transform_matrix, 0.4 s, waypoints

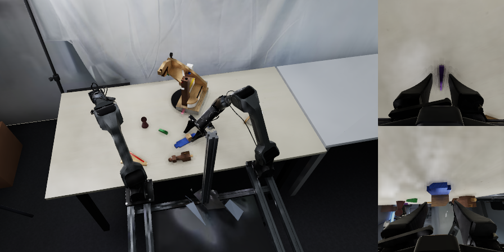R 256 7 35, -30 75 -60, -93 -37 0, 59. L 436 424 28, 7 -4 -100, -39 -92 1, 34. Camera -560 166 1146, 62 -12 -78, -18 -98 0
right matrix: 0.221 -0.929 -0.296 0.256 -0.555 -0.369 0.745 0.007 -0.802 0.000 -0.597 0.035; gripper: 0.059
left matrix: 0.919 -0.388 0.070 0.436 -0.387 -0.921 -0.037 0.424 0.079 0.007 -0.997 0.028; gripper: 0.034

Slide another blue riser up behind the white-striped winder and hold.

right matrix: 0.225 -0.929 -0.294 0.257 -0.564 -0.370 0.738 0.008 -0.794 0.000 -0.608 0.029
left matrix: 0.919 -0.392 0.048 0.436 -0.392 -0.920 -0.019 0.424 0.052 -0.001 -0.999 0.019
